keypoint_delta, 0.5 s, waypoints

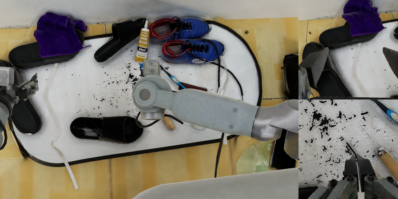R 7 1146 309, 0 97 26, 100 0 0, 3. L -353 983 322, 3 71 70, 100 1 -5, 77. Camera 1203, 0 97 25, 100 0 0

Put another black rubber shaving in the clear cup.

R648481448485500490474500503 L500500500505501500496500500
